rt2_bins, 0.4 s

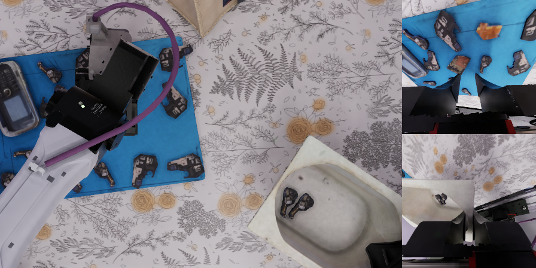R 136 -267 133, 42 3 -91, -54 -79 -27, 12. L 329 145 24, 23 14 -96, -1 -99 -15, 37. Camera 307 1 849, -1 -1 -100, 0 -100 1

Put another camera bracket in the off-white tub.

0 128 128 128 128 128 128 255 128 128 128 128 128 128 138
